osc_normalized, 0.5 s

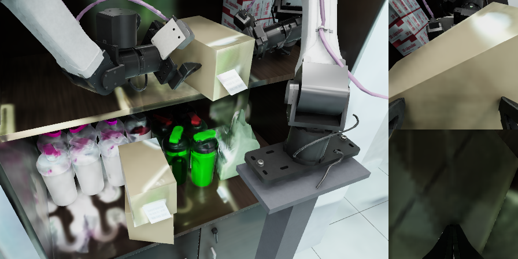R 372 -365 498, 20 93 -30, 54 -36 -76, 0. L 334 -228 534, 33 -94 -12, -83 -23 -51, 85. Camera -287 29 830, 72 -33 -61, -40 -92 3

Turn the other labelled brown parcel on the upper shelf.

[-0.001, 0.002, -0.021, 0.001, 0.004, -0.011, 1.00, 0.006, -0.004, -0.083, -0.014, -0.015, -0.007, -0.89]
